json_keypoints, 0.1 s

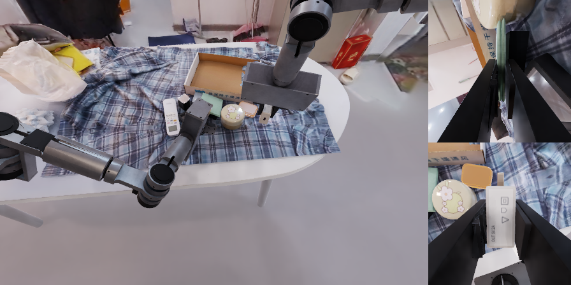R 722 -146 110, 30 -7 -95, -26 -97 -1, 23. L 771 21 50, 87 -26 -41, -31 35 -88, 7. Base. Head 0 60. Camera 372 -2 537, 51 -1 -86, -1 -100 0
{"right": {"points": [685.9, -137.0, 224.5, 727.6, -124.9, 110.6, 716.5, -166.2, 110.2]}, "left": {"points": [666.3, 52.1, 98.9, 767.1, 25.3, 38.2, 775.3, 15.8, 62.0]}, "base": [0.0, 0.0, 0.000], "head": [0.000, 1.048]}

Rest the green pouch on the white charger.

{"right": {"points": [685.7, -137.2, 224.7, 727.1, -126.6, 110.9, 717.0, -164.5, 110.4]}, "left": {"points": [666.2, 52.3, 98.6, 767.8, 24.7, 39.9, 774.5, 16.8, 59.5]}, "head": [0.000, 1.045]}
